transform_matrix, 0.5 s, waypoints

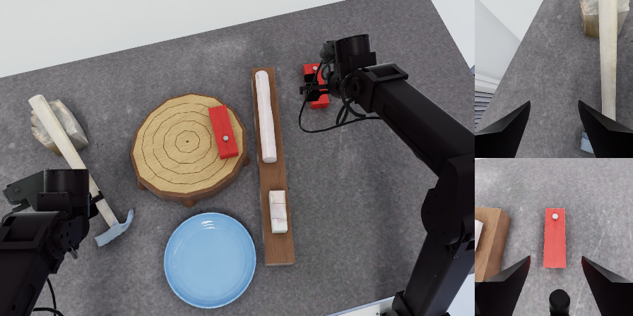R 528 -347 91, 57 -10 -81, -18 -98 0, 69. L 381 301 126, 44 50 -75, 39 -86 -34, 62. Camera 135 -6 752, 38 -11 -92, -29 -96 -1
right matrix: 0.802 -0.176 0.571 0.528 -0.142 -0.984 -0.104 -0.347 0.580 0.003 -0.815 0.091; gripper: 0.069
left matrix: 0.812 0.386 0.437 0.381 0.142 -0.857 0.495 0.301 0.566 -0.340 -0.751 0.126; gripper: 0.062

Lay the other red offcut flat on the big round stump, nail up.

right matrix: 0.797 -0.174 0.578 0.576 -0.139 -0.985 -0.105 -0.354 0.588 0.003 -0.809 0.021; gripper: 0.062
left matrix: 0.813 0.386 0.436 0.381 0.143 -0.858 0.494 0.301 0.564 -0.339 -0.752 0.126
